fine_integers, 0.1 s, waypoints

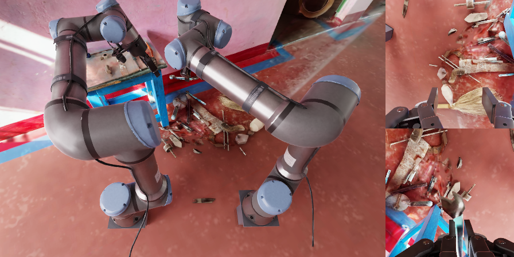R 480 31 613, 0 0 -100, -96 27 0, 12. L 523 177 602, -10 -43 -90, 84 45 -31, 55. Camera -182 36 1254, 53 -3 -85, -2 -100 3
47952,3108,61255,-18926,25060,60,1211,52323,17729,60215,14378,25617,-6596,5466

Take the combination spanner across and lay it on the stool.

47953,3128,61233,-18969,25021,43,0,50182,10241,60243,19375,18915,-7785,5539
